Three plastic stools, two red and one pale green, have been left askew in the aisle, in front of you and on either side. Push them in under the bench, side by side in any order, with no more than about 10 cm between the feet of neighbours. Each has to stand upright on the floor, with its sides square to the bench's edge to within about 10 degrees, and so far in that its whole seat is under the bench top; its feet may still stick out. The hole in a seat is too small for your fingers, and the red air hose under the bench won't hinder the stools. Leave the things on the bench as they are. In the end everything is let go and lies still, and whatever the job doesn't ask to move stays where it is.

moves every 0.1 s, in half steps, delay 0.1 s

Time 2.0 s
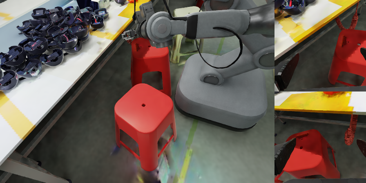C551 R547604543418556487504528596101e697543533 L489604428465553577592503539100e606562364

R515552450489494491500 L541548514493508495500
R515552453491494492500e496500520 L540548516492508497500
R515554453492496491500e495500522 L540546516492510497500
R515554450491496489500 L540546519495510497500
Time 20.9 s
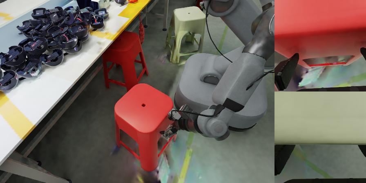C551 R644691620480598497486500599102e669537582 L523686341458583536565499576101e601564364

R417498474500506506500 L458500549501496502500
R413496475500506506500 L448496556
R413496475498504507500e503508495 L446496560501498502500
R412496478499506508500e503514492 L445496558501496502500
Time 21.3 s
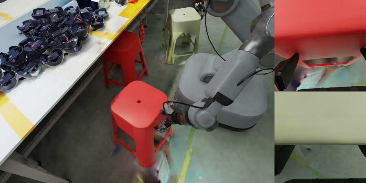C551 R629691616479598498490500600102e668537582 L515687350457584535562499579101e602567367

R414496479499506508500 L445496558
R418496475498506507500 L446496557503498503500
R415496478499506508500 L446496557503496503500
R412496478499508508500 L446496557
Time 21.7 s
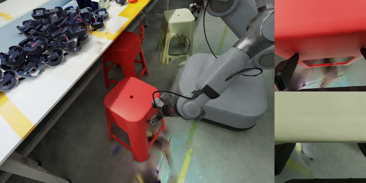C551 R617691612476597499494500600102e668539581 L506687358456583534559499580101e601569369

R415496475498510510500 L445496558500498503500
R415496475499510511500 L442496555500496503500
R417496477501510510500 L443496557
R417494477499510508500 L443494554501496502500
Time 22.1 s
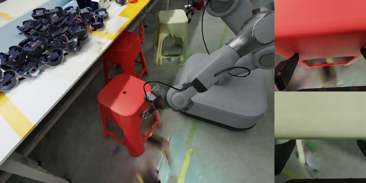C551 R603691608472596501501500600102e667543580 L497688368455583532557499582101e599573373

R414494476499512508500 L443494554
R415494481501512510500 L442494555503496503500
R414494479501510510500 L442496555
R416494482501510510500 L443496554501496502500
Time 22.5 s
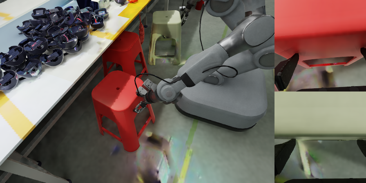C551 R589691604468595503509499600102e666549577 L486687377454583531554499584101e595576377

R416492485501512510500e489542475 L442496552
R416492488499512508500e486544475 L441494554501496502500
R414492489501512510500 L441496551
R414492492502512509500 L442496552501496502500
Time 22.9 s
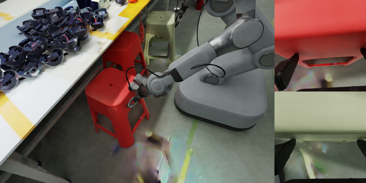C551 R573691601464593507519500598102e662557572 L475687386453583529551499586101e589581381

R416492491502512509500 L442496550
R415492494499510508500 L442496550501496502500
R415492496499510508500 L441498548501496502500
R416494501501512507500 L442498550501496502500
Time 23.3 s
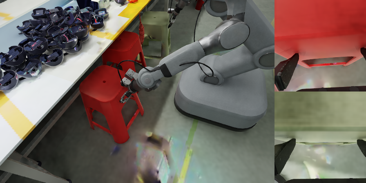C551 R558691599461591510526500597102e657565568 L464687395452583527548499588101e581584386

R421496497502512506500 L444498548501496502500
R422496501502512506500 L443498547501496502500
R422496501501512504500 L441498545501496502500
R427496504501512504500e451522498 L444498543
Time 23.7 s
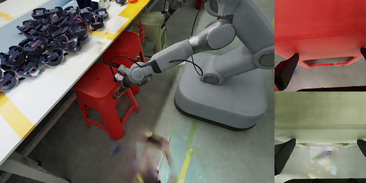C551 R545691599460590514533500594102e650571565 L454687402451583526546499589101e574586391

R436494505501510504500e456514504 L453498538501496502500
R450496506501506502500 L464500531
R469498503 L481500521
R474498504500504503500 L485500516
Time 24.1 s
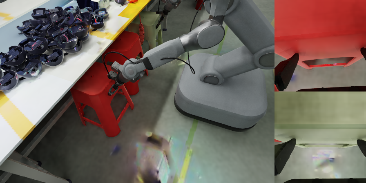C551 R534690599460590517539500592102e642575564 L446687408450583525544499590101e567587395

R477498504 L485500516
R474498504e479498510 L480500517500498500500
R475496505501504502500e481496514 L482498516
R478496505 L486498515e487498498
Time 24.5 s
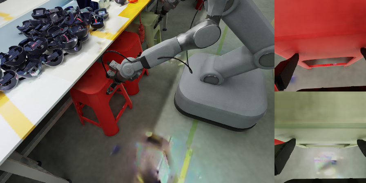C551 R531691599460590518541500591102e639576565 L443687409450583525543499590101e565587397

R480496504 L488500513e488496495
R481496506500504500500 L488500510
R481498503 L486498512500498500500
R486496502e491496511 L491498508
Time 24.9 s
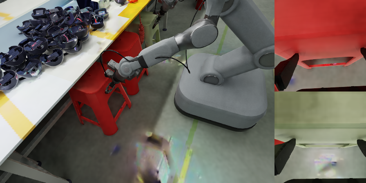C551 R527691600460590519542500591102e636576566 L441687411450583524542500591101e563587397

R493496504e495492512 L495498507
R497496505 L498500504
R497498505 L498500504
R495498504 L498500504
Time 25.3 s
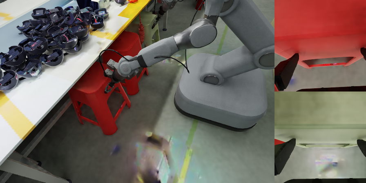C551 R526690600460590519543500590102e636575567 L440687412450583524542500591101e563587397

R495498504 L498500504
R497498503 L500500503
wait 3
R522478492 L523478490
R544458481 L544458481
R566442467 L565442465
R573436453 L574432460
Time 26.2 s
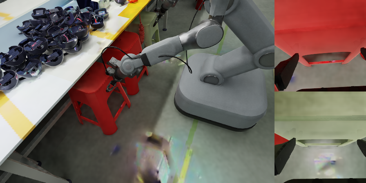C551 R533683599460589520544499590102e644570569 L447680409450583524542499591101e572586393

R577432452e592432527 L578428459
R577430452e584420533 L577426460
R577430452 L577426460
R575432446 L578426459
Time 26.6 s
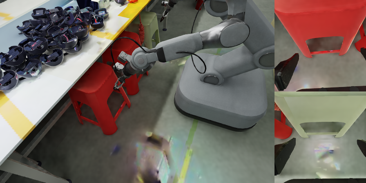C551 R549669592460589520544499590102e660559573 L462666402450583524542499591101e588583386

R547460465 L549454474e554472467
R516486481e513476510 L518484487e519484479
R503500495e501492507 L502498496
R503502495
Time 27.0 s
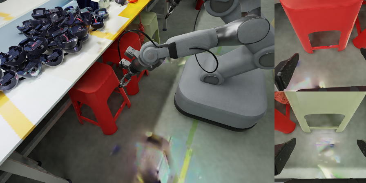C551 R554664588460589520543500590102e666551575 L468660399449583524542499591101e596579382

R503502495 L503500497
R503502495 L503500497
R502502496
hold
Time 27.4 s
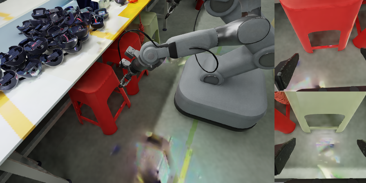C551 R554664588460589519543500590102e666551575 L468660399449583524542499591101e596579382

hold
hold
hold
hold
